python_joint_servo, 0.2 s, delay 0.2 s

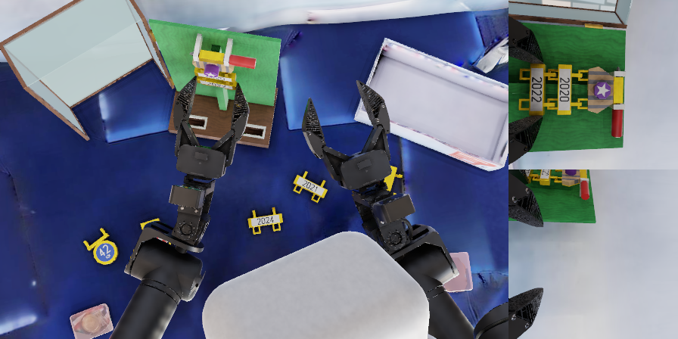R joints 23 -16 17 -103 -4 -34 -9, 428 -140 252, 94 20 26, 21 -98 0, 80. L joints 3 16 -33 -83 7 -37 14, 485 46 209, 91 -33 26, -34 -94 1, 68. Camera 151 33 1132, 18 -3 -98, -15 -99 0
right.servo_j([0.398, -0.282, 0.302, -1.800, -0.062, -0.593, -0.151])
right.gripper.move(0.080)
left.servo_j([0.044, 0.280, -0.579, -1.440, 0.129, -0.639, 0.236])
left.gripper.move(0.068)

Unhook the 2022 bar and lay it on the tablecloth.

right.gripper.move(0.081)
left.servo_j([0.051, 0.282, -0.576, -1.455, 0.121, -0.630, 0.247])
left.gripper.move(0.056)
